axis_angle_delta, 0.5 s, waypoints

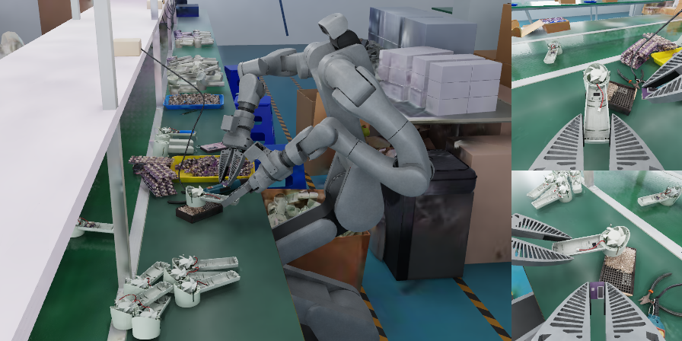R 171 -88 108, 30 45 -84, 81 -59 -2, 24. L 168 32 88, 69 -33 -64, -43 -90 0, 46. Base. Camera 256 1779 822, -9 -93 -34, -100 10 0

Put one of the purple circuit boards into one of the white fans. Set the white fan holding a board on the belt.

right position: 1.9 5.4 2.3; rotation: -0.20 -0.09 0.97 10.8; gripper: 0.0
left position: 0.0 0.1 0.0; rotation: 0.82 -0.50 0.28 0.2; gripper: 0.1
base: 0.0 0.0 0.0
